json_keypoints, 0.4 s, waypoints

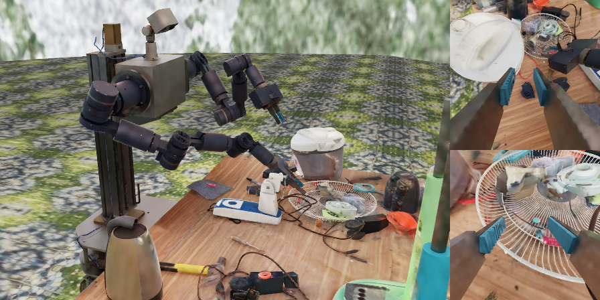R 646 6 46, 71 24 -66, 32 -95 0, 61. L 506 185 266, 59 -20 -78, -33 -94 0, 26. Camera 950 -1740 846, -32 88 -34, 94 34 0
{"right": {"points": [560.7, -23.4, 125.3, 632.7, 43.9, 45.7, 658.7, -32.8, 45.6]}, "left": {"points": [434.6, 208.8, 359.1, 498.1, 162.8, 265.4, 513.2, 206.4, 265.6]}}

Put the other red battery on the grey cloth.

{"right": {"points": [568.8, -50.1, 134.0, 638.8, 3.8, 43.2, 653.3, -76.2, 43.2]}, "left": {"points": [434.6, 208.8, 359.2, 498.4, 163.6, 265.6, 512.9, 205.4, 265.7]}}
